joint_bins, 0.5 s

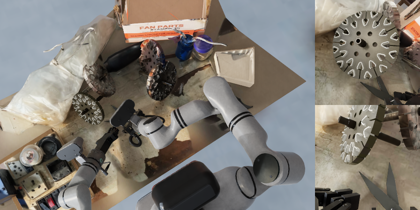R joints 67 107 -150 -80 -137 -66 248, 357 -6 17, 34 12 -93, 36 -93 1, 63. L joints -4 -123 91 102 133 72 -188, 354 69 77, 43 -59 -69, -13 -79 60, 11. Camera 136 24 1477, 15 -10 -98, -54 -84 0

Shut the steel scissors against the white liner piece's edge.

128 128 128 128 128 128 128 255 129 109 156 112 172 86 60 0
